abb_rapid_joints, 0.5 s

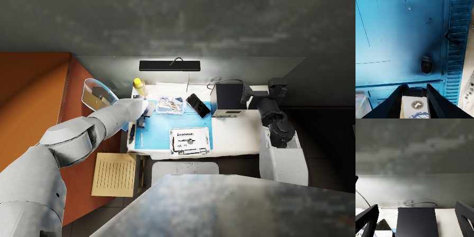R joints 31 -3 -2 126 -4 -27 1, 445 -234 482, 93 2 -37, 1 -100 -1, 89. L joints 32 27 -82 -43 -93 -36 15, 464 254 33, 1 0 -100, 10 99 0, 29. Torso joints -149. Base. Head 0 75. Camera 159 59 1072, 26 0 -97, 0 -100 0
T_ROB_R: MoveAbsJ [31.0,-2.8,-1.9,125.9,-3.8,-26.8,0.7], vmax, fine, tool0;
T_ROB_R: g_MoveTo 89.2;
T_ROB_L: MoveAbsJ [31.8,27.3,-82.4,-43.1,-92.7,-36.0,15.1], vmax, fine, tool0;
T_ROB_L: g_MoveTo 28.9;
Set_torso [-148.9];
Set_base [0.0,0.0,0.0];
Set_head [0.0,74.8];

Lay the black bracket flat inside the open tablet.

T_ROB_L: MoveAbsJ [25.6,29.2,-76.5,-58.8,-82.7,-32.5,36.2], vmax, fine, tool0;
T_ROB_L: g_MoveTo 23.9;
